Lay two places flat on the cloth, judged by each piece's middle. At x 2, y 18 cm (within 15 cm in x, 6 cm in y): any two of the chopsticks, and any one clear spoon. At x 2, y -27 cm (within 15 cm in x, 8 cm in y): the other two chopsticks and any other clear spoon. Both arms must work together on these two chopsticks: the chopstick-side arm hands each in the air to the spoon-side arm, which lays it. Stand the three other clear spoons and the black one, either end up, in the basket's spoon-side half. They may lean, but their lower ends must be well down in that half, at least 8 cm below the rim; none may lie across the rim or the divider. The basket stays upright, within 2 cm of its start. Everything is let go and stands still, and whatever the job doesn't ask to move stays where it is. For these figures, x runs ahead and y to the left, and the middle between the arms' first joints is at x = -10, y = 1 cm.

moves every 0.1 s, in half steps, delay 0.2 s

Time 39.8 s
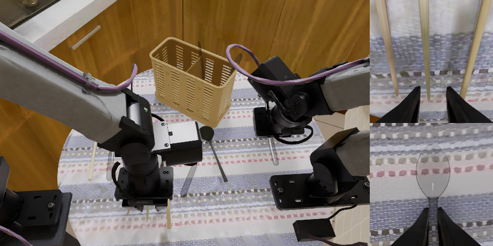C554 R552639345504591540600494503010 L480638295502598483600498502031

R499492497
R499492497
R499492497
R501494496
R501494496
R501494496
R501494496
R501492496500498500514 L498502499
R501492496500498500511 L498504499
R501480496499498502508 L497506501
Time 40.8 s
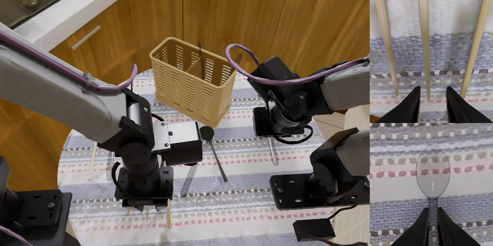C554 R552639345504591540600494503011 L480638295502598483600498502031

R491468496 L497510501
R490436498498498506500 L498508499
R483404507503498507500 L498508499
R477398518508498510500 L500506500
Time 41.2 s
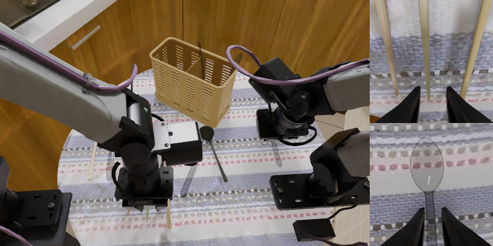C554 R555638342509593537599490503021 L480639295502598483600499502031

R482414512506498509500 L500506500
R492450502501498506500 L500506500
R492468502501498506500 L500506500
R484472509506498509500 L500506500
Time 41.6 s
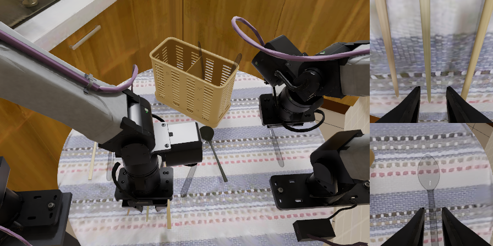C554 R554627343508593537599490503021 L480639295501598483600499502031

R479470517509498511500 L500506500
R476468520511498512500 L500504500
R475468522513498514500 L500504500
R476472520511498512500 L500504500
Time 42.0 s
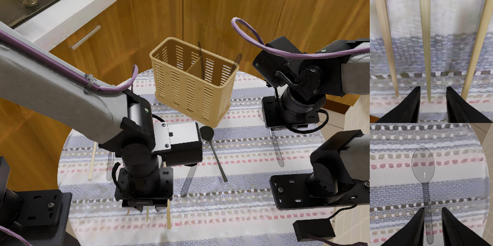C554 R555627341510593535599488503021 L480639295501598483600499502031

R484482513508498510500 L500504500
R490492508504498505500 L500504500
R494496505 L500504500
R495498504 L500504500
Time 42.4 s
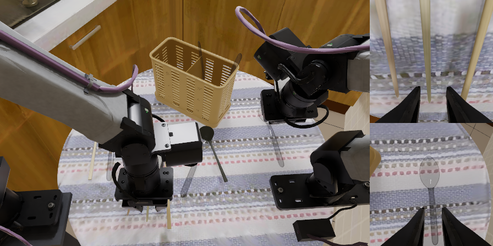C554 R553624343505592539600493503021 L480639295501598483600499502031

R497498505 L500504500
R498498503 L500504500
L500504500
L500504500
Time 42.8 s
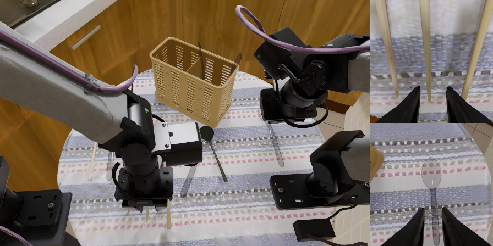C554 R552624344504592539600494503021 L480639295501598483600499502031

L500504500
L500504500
R490502490502496501516 L500504500500500500470
R480504479503494502516 L500502500500500500470
R456508455510486507509 L502502501501500498489
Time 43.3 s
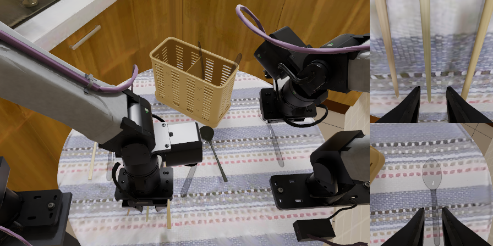C554 R551624344504592540600494504028 L480639295501598482600499502012

R445514435514484507500
R437524412520484506500 L497484501
R439528409524488504500 L497466501
R437528412530494506500 L467442516500498500497
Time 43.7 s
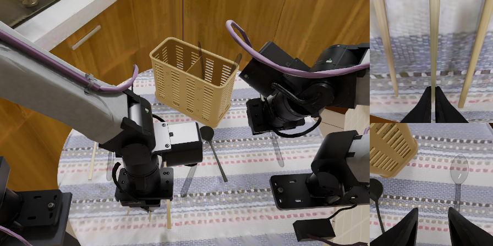C554 R537623334487588545597501525036 L480639295502598482600499502004

R434526423536500511500 L437418532
R447534451533508516500 L391424551499496502497
R451538476527514524500 L350452562500498507497
R469536503519518525500 L323480562498500513497
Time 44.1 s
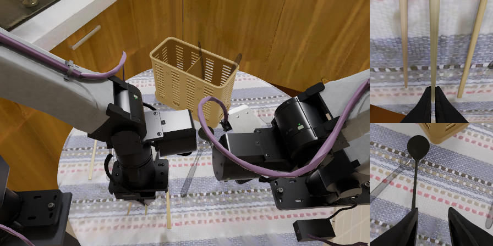C554 R526630315482584552590493543036 L476630299507598483600494506004

R485536511515514517500 L323486559496506512497
R499532516511508512500 L343490554499510509497
R509530518511506505500 L359496549500514507497
R515526517510504502500 L401522524498520506497
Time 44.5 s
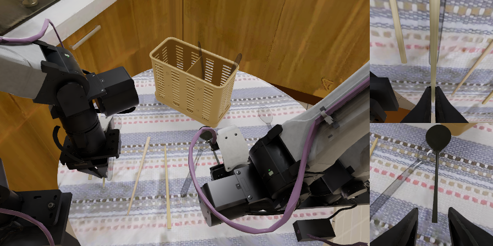C554 R520636314477580556593501536036 L450629312505598483599497517004

R515524517510504500500 L439542507498522506497
R519516518511502498500 L472546495501522503497
R522510518512502496500 L491540503503516499498
R526510515509502494500 L499520509507510497497
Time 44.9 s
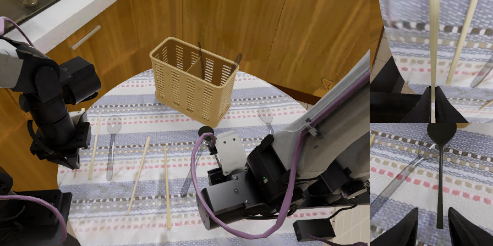C554 R519639314475578557593503536036 L438635314501598479599502512004

R529510515507502493500 L501506513507506497497
R529510515507502493500 L499498509506504499497
R530510516506502492500 L495496504
R528510512504502491500 L492496502
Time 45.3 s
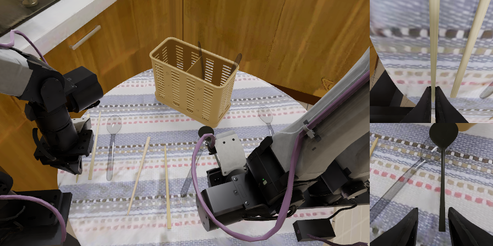C554 R518639315474577558593504536036 L438638315502598481600499509004

R526510508502502490500 L493496500
R524510507502502490500 L493496500
R523510506501502491500 L494496498
R522510503500502490500 L494496498
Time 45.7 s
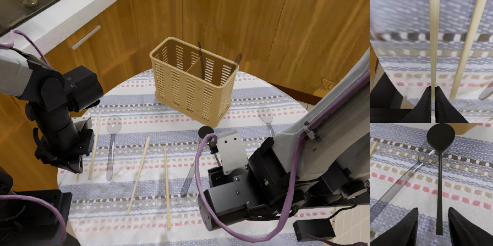C554 R519639316474575560593504535036 L438638316502598482600500508004

R519510501498502492500 L495496497
R517510500497502491500 L498498496
R517510500497500491500 L498498496
R516510499496500492500
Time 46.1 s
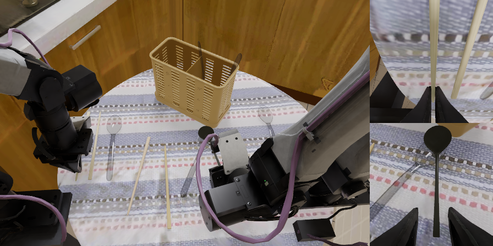C554 R520639316475575562594503535036 L438637316502598482600500508004

R517510497496500492500
R517510497496500492500
R517510497496500492500
R516508499496500492464 L502500501500500500514
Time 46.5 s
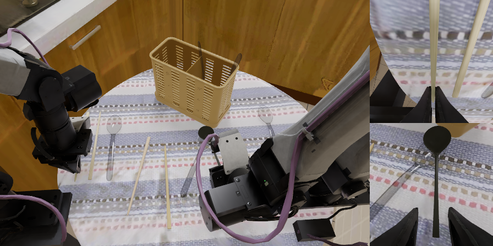C554 R520639316475575562594503535036 L437637315501598482600500508004

R516506499496500492464 L502498501500500500511
R506504495493500495485 L502486501500500500508
R503504492493500495495 L502474501
R504504491493500495495 L503442502
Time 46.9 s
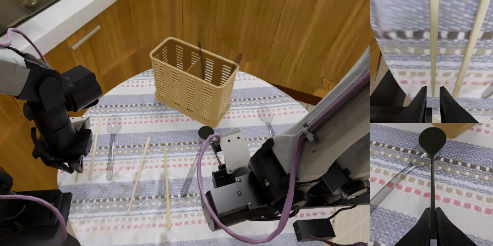C554 R521639317476574563594501535006 L437637315501598481600501508015

R504504491493498495495 L505416506
R496486492496498499495 L505416506
R488468492497498505495 L499432497
R484426491498490496495 L492464487492500504500
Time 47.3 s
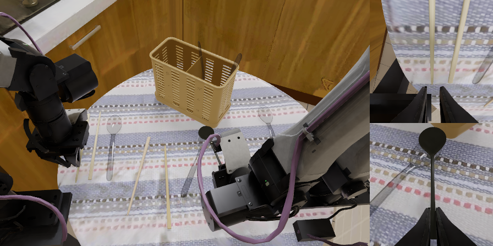C554 R521639317476574563594501534006 L439627317503599485600498508015

R476386493501482488495 L494482488494500505500
R478358514503462468495 L498490496
R500356539507442444495 L503490502
R525364559511426425495 L505492506
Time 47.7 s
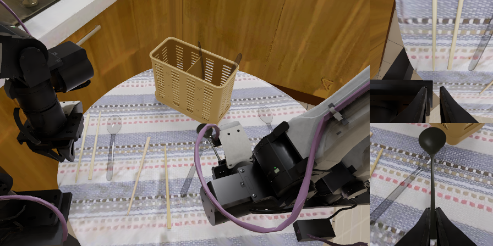C554 R518626315474578557592501540006 L437623315501598481600501508015

R533368557508412415495 L507492507
R530366552503402415495 L506492509
R527362553499396417495 L504494508
R526364554496392422495 L502498504
